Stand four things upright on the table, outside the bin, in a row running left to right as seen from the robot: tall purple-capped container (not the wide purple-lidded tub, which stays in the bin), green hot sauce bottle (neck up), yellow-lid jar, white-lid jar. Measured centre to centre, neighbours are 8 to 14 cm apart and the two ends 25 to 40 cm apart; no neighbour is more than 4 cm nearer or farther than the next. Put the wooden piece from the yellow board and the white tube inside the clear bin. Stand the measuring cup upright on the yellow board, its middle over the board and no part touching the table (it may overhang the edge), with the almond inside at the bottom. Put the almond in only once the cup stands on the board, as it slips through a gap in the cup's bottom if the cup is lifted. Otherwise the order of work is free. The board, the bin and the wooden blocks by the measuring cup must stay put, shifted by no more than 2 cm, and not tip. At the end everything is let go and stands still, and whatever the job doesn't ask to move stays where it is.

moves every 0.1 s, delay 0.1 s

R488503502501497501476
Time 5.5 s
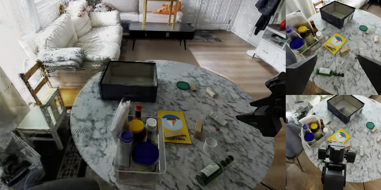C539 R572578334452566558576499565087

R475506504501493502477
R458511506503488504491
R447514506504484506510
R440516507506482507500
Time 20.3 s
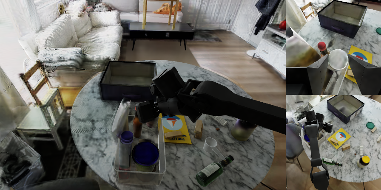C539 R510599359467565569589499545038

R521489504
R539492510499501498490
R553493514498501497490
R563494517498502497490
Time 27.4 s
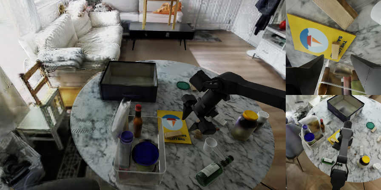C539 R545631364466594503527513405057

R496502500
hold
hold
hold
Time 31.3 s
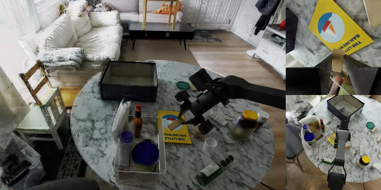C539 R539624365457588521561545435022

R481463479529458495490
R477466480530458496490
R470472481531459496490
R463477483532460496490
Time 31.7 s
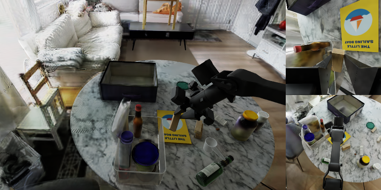C539 R531610358446581524583555501022

R455487485532460496490
R449495487532461495490
R453509489529463493490
R460520489526464490490
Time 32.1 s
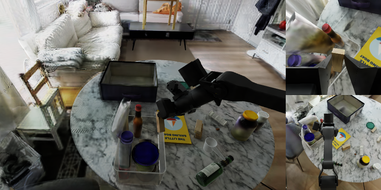C539 R513606353436573523566537566022

R474532490523466487490
R485540489520467484490
R494537492513477488490
R499531496507486492490
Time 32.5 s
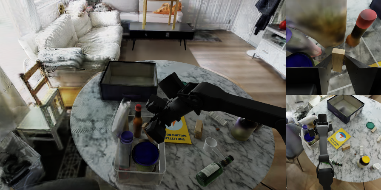C539 R504619348440579513529506596022

R501517498503495497490
R501506500
hold
R499498499
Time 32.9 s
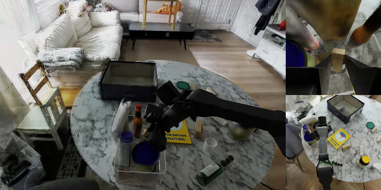C539 R504626348442581511521501598022

hold
hold
hold
hold
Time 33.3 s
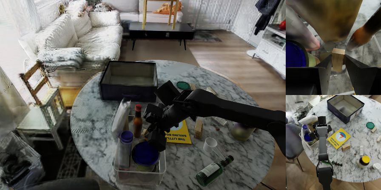C539 R504625347442581512521501598022

hold
R500506501
R500512501
R500513500
R500512500
R499507499
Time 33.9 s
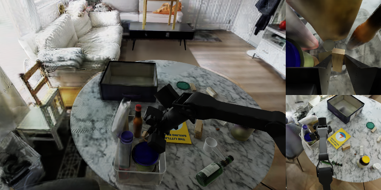C539 R504629348442581512521501598022

R499502499
R500502499
R500503499
R500502499
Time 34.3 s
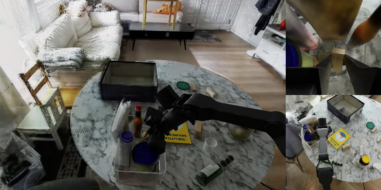C539 R504629348442580512521501598022

R500502499
hold
R501501500499500499514
R501501500499500499510
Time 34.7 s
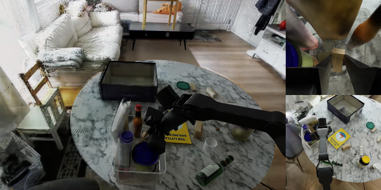C539 R504629348442580512521501598023

R500501500500500500508
R500499500500500500495
R502489500
R505480500
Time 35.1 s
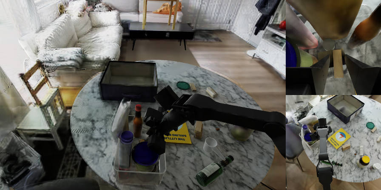C539 R504630348443581511521501598032

R518476498499505498500
R529475497498509497500
R544478497497514495500
R555481499496518494500
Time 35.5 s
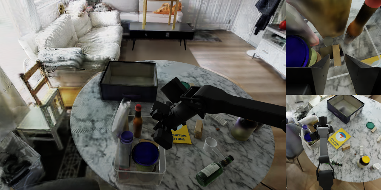C539 R512621347446583514529502596032

R561491498498516495500
R562500498499513498500
R563510499499513499500
R563515500499515498500
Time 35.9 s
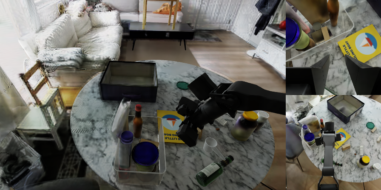C539 R537617346455586523549502587032

R563517500498518497500
R564517499497521495500
R556516500497521495500
R547516501497519496500
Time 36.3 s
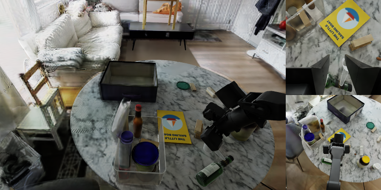C539 R562623346467589531569501572032

R529514501498512498500
R516513501499507499500
R507507501500503499500
R503501501
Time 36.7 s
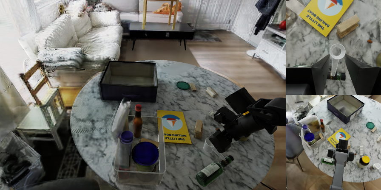C539 R573628346475591533580500560032

hold
hold
hold
R499499500500500501532
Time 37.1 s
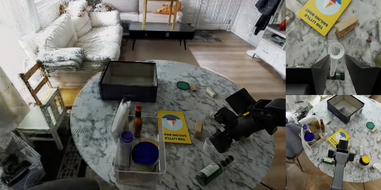C539 R573628346476591534580499560032

R500500500500501500532
R498508503500500500519
R497516505
R496525505
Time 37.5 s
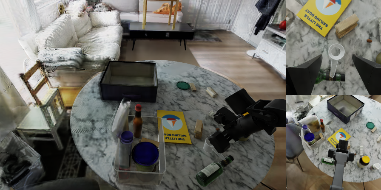C539 R573630347475591534580499559064

R495528506
R496527507
R496524506
R497514503
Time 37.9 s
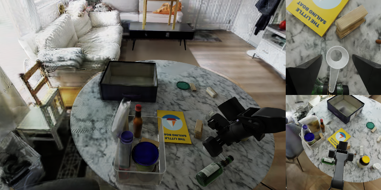C539 R571640349476591534580499559064

R499505501
hold
hold
R500500500500500500469
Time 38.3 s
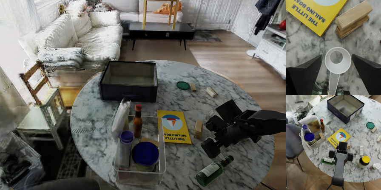C539 R571643349476591534580499559064

R499499500500500500469
R500500500500500500483
R500499500500501500492
R500490499499500500492
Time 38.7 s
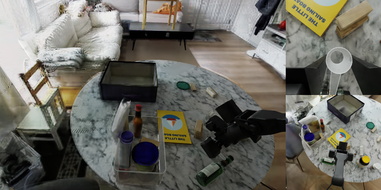C539 R571643349476591534580499559041

R500479500500500500492
R494474502500499500490
R488476503499498500490
R468480510498494499490
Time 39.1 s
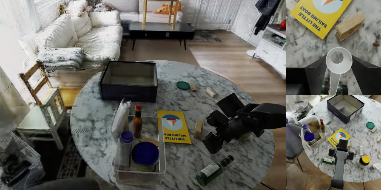C539 R570635350476591534580499560041

R453484517498492498490
R445492526500492499490
R449500533502494501490
R464505532502498502490
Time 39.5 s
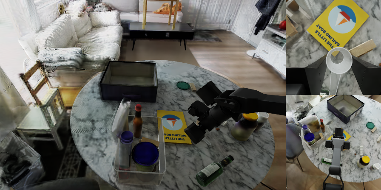C539 R551631358474592530574499567041

R477505525502499502490
R491509513
R497513505
R499510500
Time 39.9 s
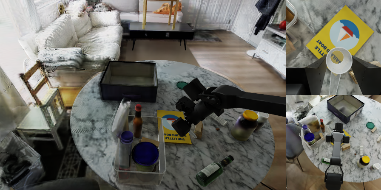C539 R544635367472591531573499568040

R499504500
hold
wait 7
R500505500
R500510501
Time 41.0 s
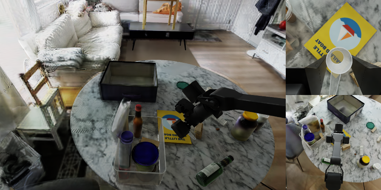C539 R543637367472591531573499568040

R501512500
R501513500
R500508499
R500503500
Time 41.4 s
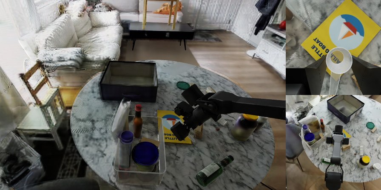C539 R543641367472591531573499569040

hold
hold
R500500499500500500520
R500501499500500499520
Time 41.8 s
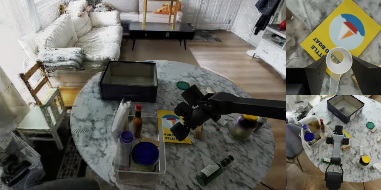C539 R543641367472591531573499568043

R501501500500501499514
hold
R501489498
R504480496
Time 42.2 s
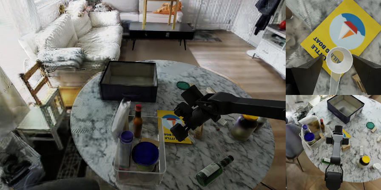C539 R543641366472591531573499569059

R510475496501495496500
R516477498502490492500
R530480500502480483500
R541479503502473477500
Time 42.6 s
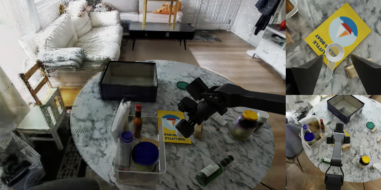C539 R548632366476592529565493575059

R552485507500468474500
R559491509497467473500
R561505513494469476500
R560514516492471479500
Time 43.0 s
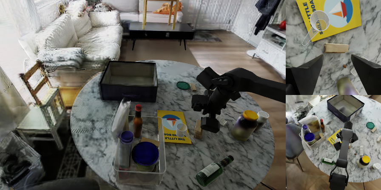C539 R569626369496598520522481596059

R551522515490470482500
R542523512489469483500
R527521508491476488500
R517520505494484493500
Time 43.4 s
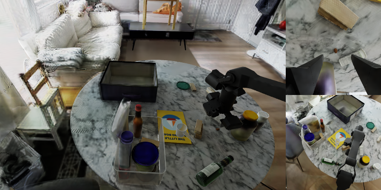C539 R588634375511599507478496597059

R507512503497494497500
R502504501
hold
hold
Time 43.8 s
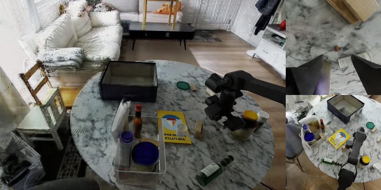C539 R591638375515599504469501595059

hold
hold
hold
R502506500500496500471
R501510501500492500471
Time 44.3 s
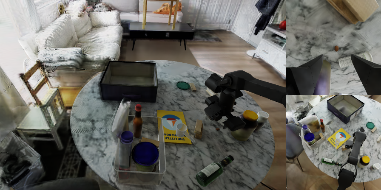C539 R591638375515599504468501595053

R502519502500489500484
R503524502500488499506
R503523501500492499500
R502518501500496500500
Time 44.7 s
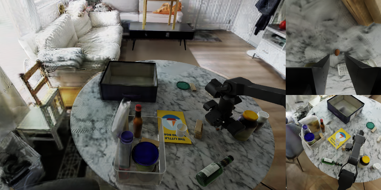C539 R592646376514599506455501590031

R501509501
R499504500
hold
hold
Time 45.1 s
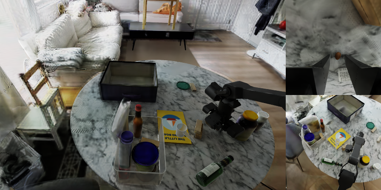C539 R592649376514599506454501589030

hold
hold
R500500500500500500475
R500500500500500500475
R500499500501500500488
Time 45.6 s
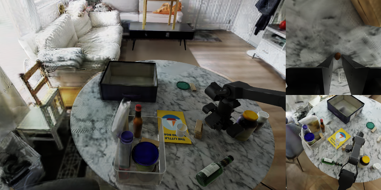C539 R592649376514599506454501589013

hold
R500491499
R499482500
R492477499502507503491
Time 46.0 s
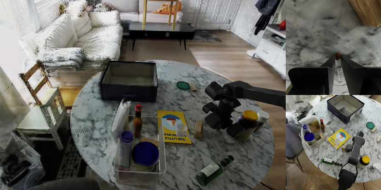C539 R592647376514599507454500589009

R483477496504514506491
R468477494508527511491
R456477492509536515491
R447480490507541518491
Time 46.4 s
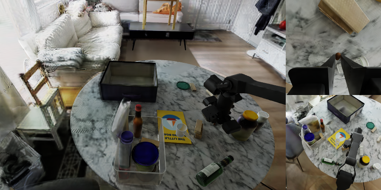C539 R583638375507599512478490597009

R441482489505542520491
R440483488502542522491
R438484488500544523491
R447490489498537521491
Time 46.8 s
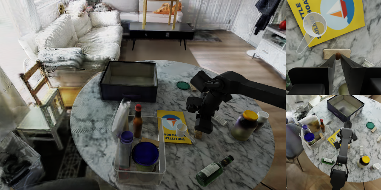C539 R560631370492598519540485591009

R456494491497531518491
R472501495497519512491
R482505497498512507491
R492504499499506503491
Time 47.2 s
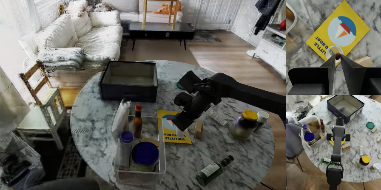C539 R545630367481596523573498568009

R498502499
hold
hold
hold
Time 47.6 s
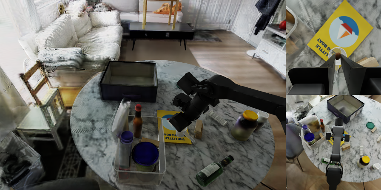C539 R543631366480595522575500566009

hold
R501506500
R501512499
R501514500
R500512501
R499510502
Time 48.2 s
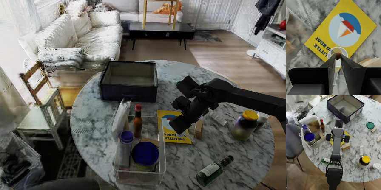C539 R544635366480595523575500566009

R498510502
R498505502
R500502500
hold
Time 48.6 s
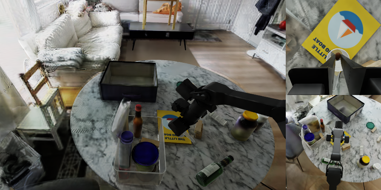C539 R543638367480595523575500566009

hold
hold
hold
R499499500500500500514
R500500500500499500508
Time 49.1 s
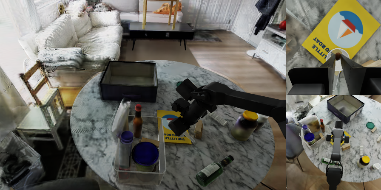C539 R543638367480595523575500566009

R500499501500500500508
hold
R502490497
R504479494
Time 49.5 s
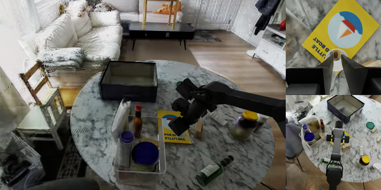C539 R544637367481596522575500566016

R505473493
R506473493
R510481487496509503500
R512486483492517506500
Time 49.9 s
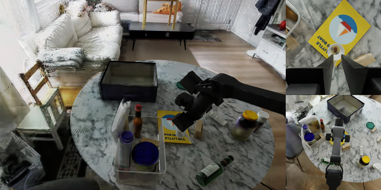C539 R546628364481596522576500565016

R518493473486528509500
R522495467482535510500
R525498461479540510500
R525499460478542509500
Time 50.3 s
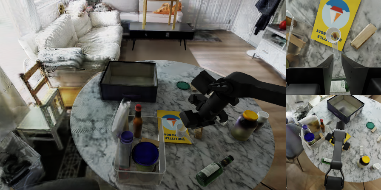C539 R553624353478597513595518527016

R526504457477543506500
R525507455476543505500
R524512454477540502500
R523516454478536500500
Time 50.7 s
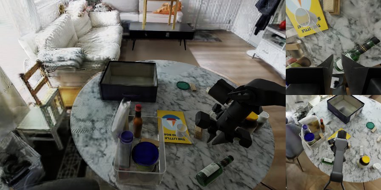C539 R563625335476597498590522463016

R516513468481531499500
R509508481484527500500
R503503493490520500500
R501501496493515500500
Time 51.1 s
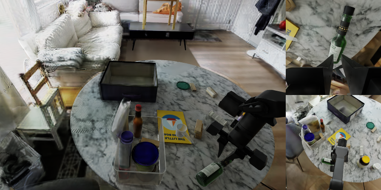C539 R569628324474596486566507425016

R499505499494512500500
R498510499494512500500
R498508500496507500500
R499503500
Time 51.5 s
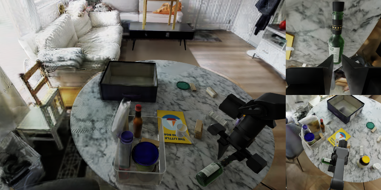C539 R569631323472595484552501415016

hold
hold
hold
R500499500500500500540
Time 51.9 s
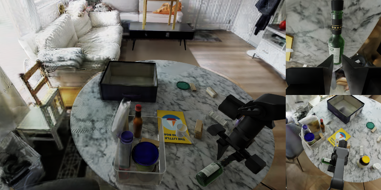C539 R568631323472595483552500414016

R500500500500500499540
R498508500500500500538
R496517499500500500516
R495526497
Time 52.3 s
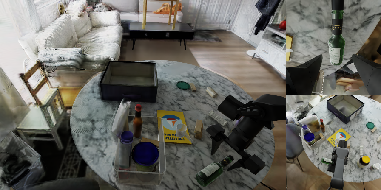C539 R568633323472595483552500415066

R493530496
R494528497
R494525498
R497514499
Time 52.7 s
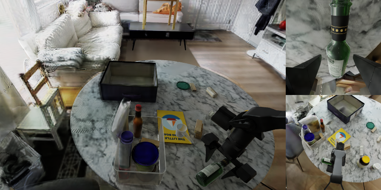C539 R566644321472595483552500415068

R500505499
hold
hold
hold
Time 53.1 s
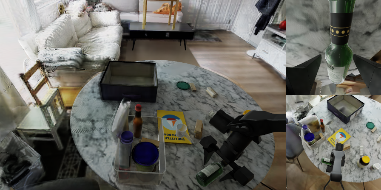C539 R565646321472595483552500415068

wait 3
R500500500500500500463
R500500500500500500463
R500500500500500500477
R500500500500500500488
